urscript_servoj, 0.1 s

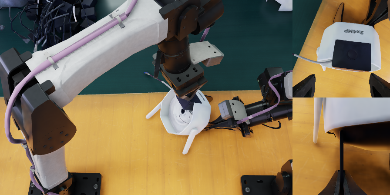R joints 2 103 30 -33 -63 -107, 163 -125 40, -15 89 -44, 99 17 0, 3. L joints -50 116 110 -85 11 9, 223 -34 178, -15 -11 -98, -84 -50 19, 64. Camera -12 -15 690, 37 11 -92, 2 -99 -11
servoj([0.0324, 1.7939, 0.5247, -0.5736, -1.1023, -1.8750]) # right
rq_move(247) # right
servoj([-0.8680, 2.0229, 1.9243, -1.4807, 0.1923, 0.1627]) # left
rq_move(73) # left

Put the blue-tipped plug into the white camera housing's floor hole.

servoj([0.0329, 1.7939, 0.5257, -0.5746, -1.1016, -1.8731]) # right
rq_move(255) # right
servoj([-0.8495, 2.0154, 1.8497, -1.4554, 0.0377, -0.0483]) # left
rq_move(91) # left
